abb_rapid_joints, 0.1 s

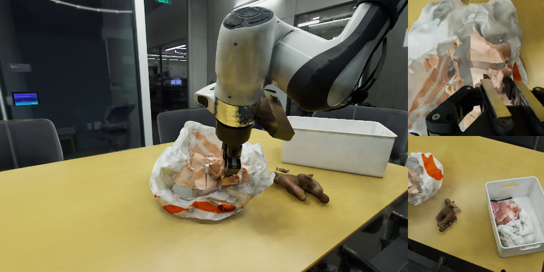R joints 2 7 35 -140 -61 145 25, 441 267 135, 42 -20 -88, -79 40 -47, 23. Camera 18 554 351, 86 -44 -26, -46 -89 0
MoveAbsJ [2.3,7.4,34.8,-140.0,-60.8,144.7,25.0], vmax, fine, tool0;
g_MoveTo 23.0;

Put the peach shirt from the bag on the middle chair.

MoveAbsJ [3.5,-7.0,37.8,-145.3,-44.3,143.2,13.1], vmax, fine, tool0;
g_MoveTo 0.4;
